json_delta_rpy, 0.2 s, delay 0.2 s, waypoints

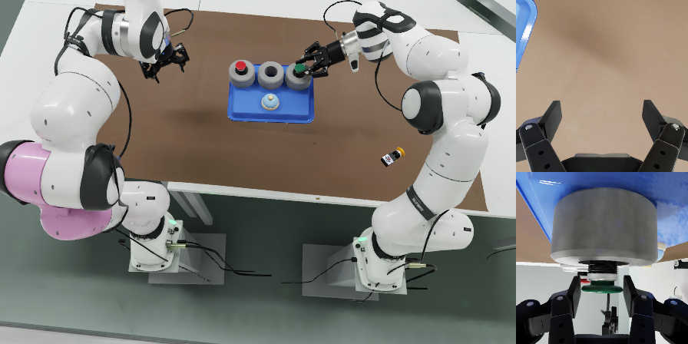R 591 -75 101, -22 87 -45, -97 -26 -3, 47. L 434 357 212, 0 0 -100, -56 83 0, 84. Camera -214 19 1117, 35 2 -94, 9 -100 1

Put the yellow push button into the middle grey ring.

{"right": {"position": {"x": -3.4, "y": -3.5, "z": 18.8}, "rotation": {"roll": -1.5, "pitch": -0.4, "yaw": 0.1}, "grip": 0.73}, "left": {"position": {"x": -0.3, "y": -0.3, "z": 0.0}, "rotation": {"roll": 0.1, "pitch": 0.4, "yaw": 0.1}, "grip": 0.97}}
